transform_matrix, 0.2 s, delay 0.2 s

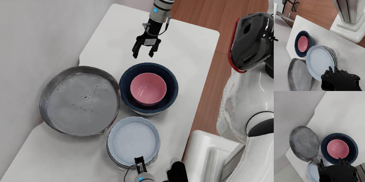R 365 -108 272, 17 40 -90, -65 -64 -41, 62. L 256 241 168, 29 -52 -81, -46 67 -59, 13. Camera 183 471 1023, 17 -49 -86, -94 -34 0
right matrix: 0.740 -0.651 0.170 0.365 -0.655 -0.640 0.401 -0.108 -0.153 -0.408 -0.900 0.272; gripper: 0.062
left matrix: -0.841 -0.459 0.285 0.256 -0.538 0.666 -0.516 0.241 0.047 -0.588 -0.807 0.168; gripper: 0.013

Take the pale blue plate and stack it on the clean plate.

right matrix: 0.739 -0.652 0.169 0.365 -0.656 -0.640 0.401 -0.108 -0.153 -0.408 -0.900 0.271
left matrix: -0.844 -0.453 0.288 0.240 -0.535 0.671 -0.513 0.271 0.039 -0.587 -0.809 0.215; gripper: 0.062
